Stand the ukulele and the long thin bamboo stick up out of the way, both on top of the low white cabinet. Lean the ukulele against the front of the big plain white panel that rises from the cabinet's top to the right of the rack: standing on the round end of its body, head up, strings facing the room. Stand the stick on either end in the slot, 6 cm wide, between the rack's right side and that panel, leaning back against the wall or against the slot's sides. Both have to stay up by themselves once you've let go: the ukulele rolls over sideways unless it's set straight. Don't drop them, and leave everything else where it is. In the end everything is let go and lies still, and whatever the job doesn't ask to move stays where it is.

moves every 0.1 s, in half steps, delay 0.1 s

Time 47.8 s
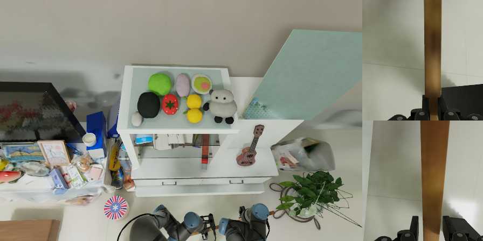C559 R618840273505600492519491402017 L568861261543589487513479403013

R502500502500500500484
R502500502500500500487
R502500502500500500487
R500500502500500500487
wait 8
L500502498500500500540
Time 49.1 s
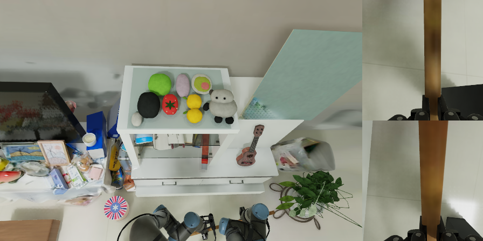C559 R619840273504600491519491402014 L568861261543589487513479403013

L500502498500500500540
L500502500500500500540
L500500500500500500530
L500500500500500500517
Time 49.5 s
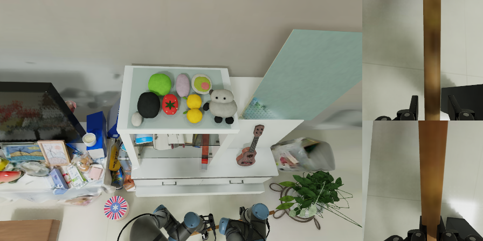C559 R619840273505600492519491402014 L568861261543589487514479403051

hold
hold
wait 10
L490476505
L467426515
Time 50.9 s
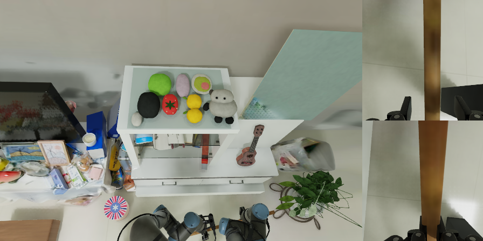C559 R619840273504600491519491402014 L567860261543589486514479403055

L446382519
L448392515
L471442505
L492486501
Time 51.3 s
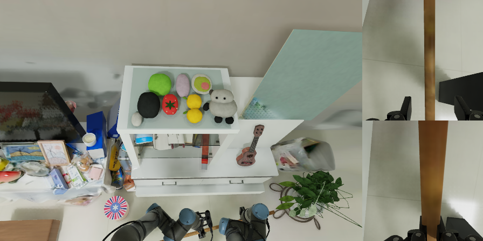C559 R619840273504600491519491402014 L559843264543589487514479403055

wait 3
R503492510502498498490
R512472543505490492490
R526438595511480485490
R531400645516472475490
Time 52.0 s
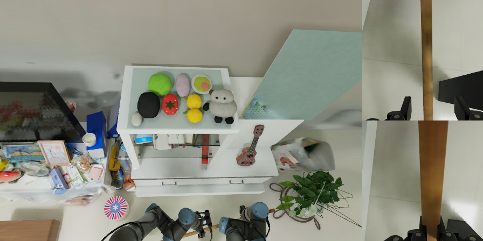C559 R620836280509599494524492403014 L559843264543589487514479403055

R530358679523464470490
R518314706527458464490
R503270717530454460490
R495342640520472474490
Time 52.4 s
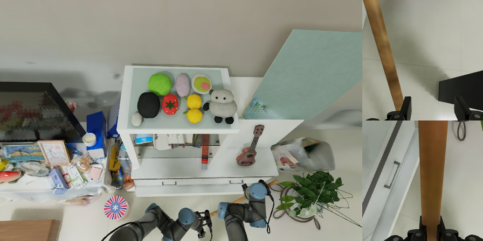C559 R624805316529595515547499412014 L559843264543589487513479403055

R482314633523472472490
R466266637527468466490
R467286624525470472490
R459278597525472472490
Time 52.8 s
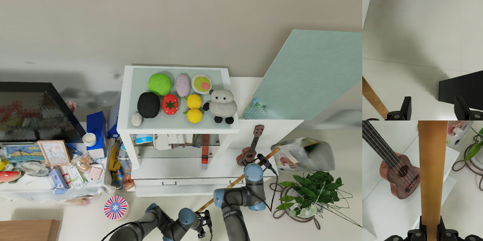C559 R619766341541584536564502423014 L559843264543589487513479403055

R449238582529472468490
R452266570527476472490
R454272540524480476490
R452246520526480474490
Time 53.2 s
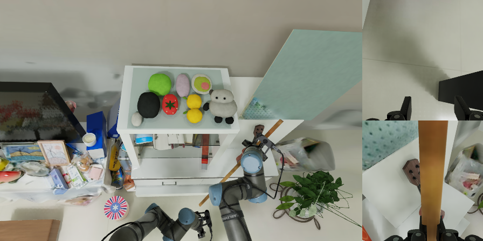C559 R612730352547571552574501433014 L559843264543589487513479403055

R456272516526484478490
R469296491524486480490
R474294476524488482490
R470238457530484479490
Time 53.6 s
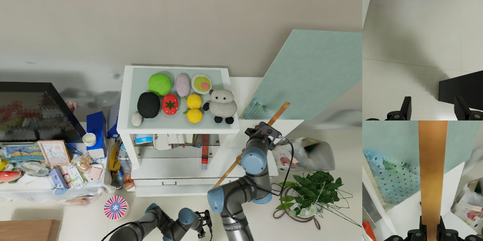C559 R603684353550553569581500442014 L559843264543589487513479403055

R484294450524490484490
R494348455517492487490
R501408470511496493490
R501458484506498497490
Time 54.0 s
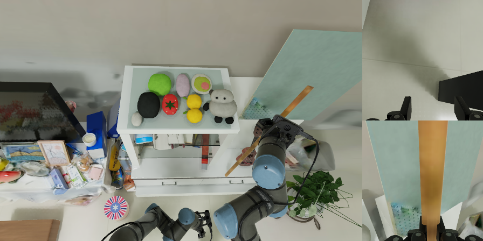C559 R601654345549540577584499446014 L559843264543589487513479403055

R503488494
R502496496
hold
hold
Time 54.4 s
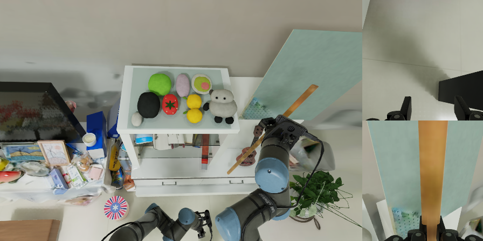C559 R601652344549539578585500447014 L559843264543589487513479403055

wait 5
R495498516
R481496559
R461496621
R448506678498502498490
R446526718
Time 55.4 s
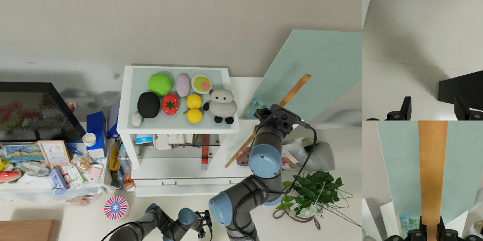C559 R596652362550538578584500446014 L559843264543589487513479403055

R453552739498500496490
R465574736
R477586715498500496490
R489582672
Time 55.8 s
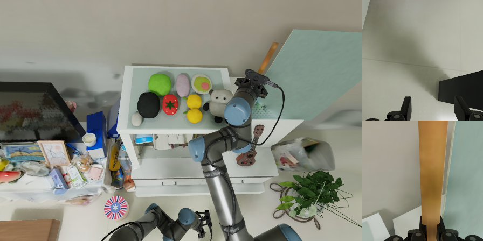C559 R589663405551538577584498446014 L559843264543589487513479403055

R494560610
R498528548
R499508512
hold
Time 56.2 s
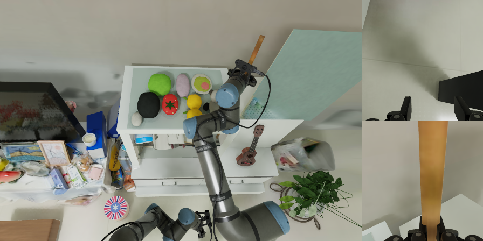C559 R588670418551538577584497446014 L559843264543589487513479403055

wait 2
R498504504
R496506504500500498490
R494506503
R494506503
R494504503
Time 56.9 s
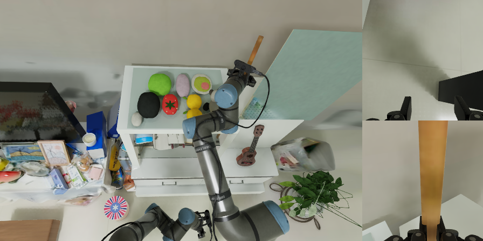C559 R587671419552537577584496446014 L559843264543589487513479403055

R494506503500500498490
R492506503
R494506503
R494506503
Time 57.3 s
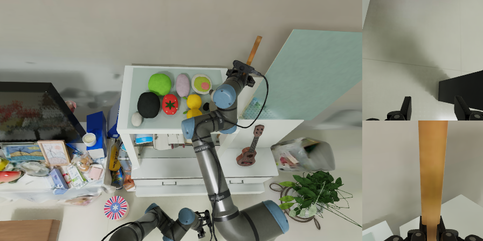C559 R587672419552537577584496446014 L559843264543589487513479403055

R494506501
R494506501498498498490
R494506501
R494504501
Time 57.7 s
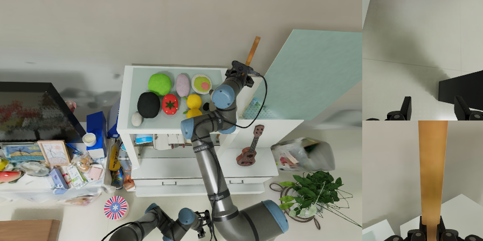C559 R586673419552537577584494446014 L559843264543589487513479403055

R494504501
R494502501
R494502501
R496502502500500498529
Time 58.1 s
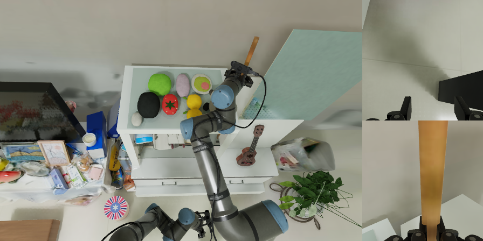C559 R585673420552537577584495446014 L559843264543589487513479403055

R500502502500500498529
R500502502500500498529
R500502500500500500517
R500502500500500500505
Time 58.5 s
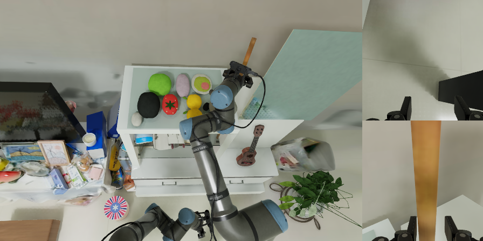C559 R585673420552536577584494446043 L559843264543589487513479403055

hold
hold
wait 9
R478484472
R430454409
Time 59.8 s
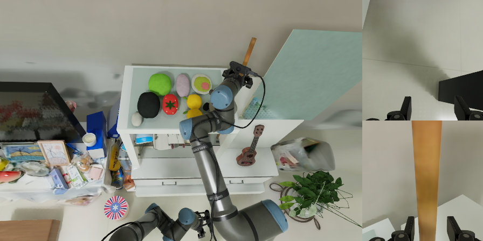C559 R584673419552536577584494446043 L559843264543589487513479403055

R397428350
R410434357
R459466424
R490492481
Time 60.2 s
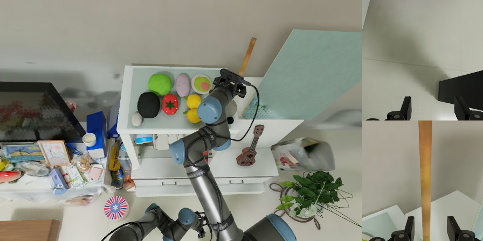C559 R569662396552536578584494446043 L559843264543589487513479403055

hold
hold
hold
hold
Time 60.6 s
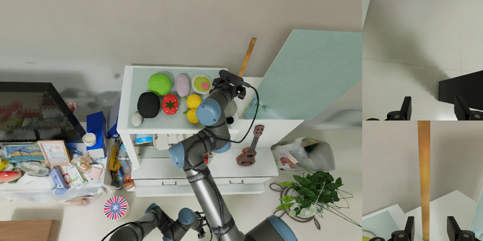C559 R569662396552536578584494446043 L559843264543589487513479403055

hold
hold
hold
hold
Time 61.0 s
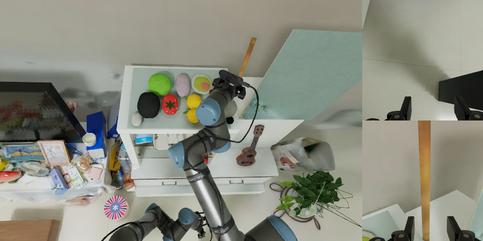C559 R569663397552536577584494446043 L559843264543589487513479403055

hold
hold
hold
hold
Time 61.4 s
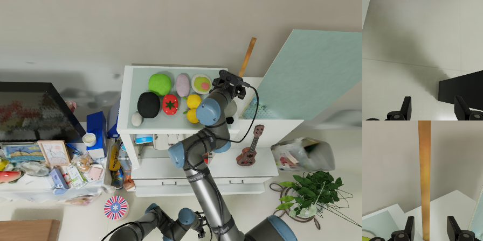C559 R569663397552536577584494446043 L559843264543589487513479403055

done
